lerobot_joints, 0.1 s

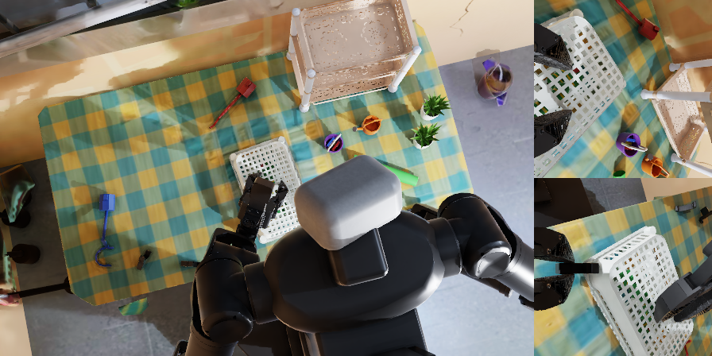R joints 35 -39 33 -121 11 21 19, 126 -36 41, 28 63 -73, 92 -40 0, 14. L joints 35 22 -20 -129 -1 40 -5, 268 74 81, 59 -41 -70, -57 -82 0, 50. Camera 19 146 1798, 15 -4 -99, -24 -97 0
{"right_j1.pos": 35.3, "right_j2.pos": -38.7, "right_j3.pos": 33.4, "right_j4.pos": -120.7, "right_j5.pos": 11.0, "right_j6.pos": 20.6, "right_j7.pos": 18.8, "right_grip.pos": 15, "left_j1.pos": 34.9, "left_j2.pos": 21.9, "left_j3.pos": -20.4, "left_j4.pos": -129.2, "left_j5.pos": -1.2, "left_j6.pos": 40.0, "left_j7.pos": -5.5, "left_grip.pos": 55}

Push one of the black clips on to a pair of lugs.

{"right_j1.pos": 35.2, "right_j2.pos": -38.7, "right_j3.pos": 33.3, "right_j4.pos": -120.3, "right_j5.pos": 10.9, "right_j6.pos": 20.1, "right_j7.pos": 18.8, "right_grip.pos": 0, "left_j1.pos": 34.9, "left_j2.pos": 22.0, "left_j3.pos": -20.5, "left_j4.pos": -129.1, "left_j5.pos": -1.1, "left_j6.pos": 40.6, "left_j7.pos": -5.6, "left_grip.pos": 54}
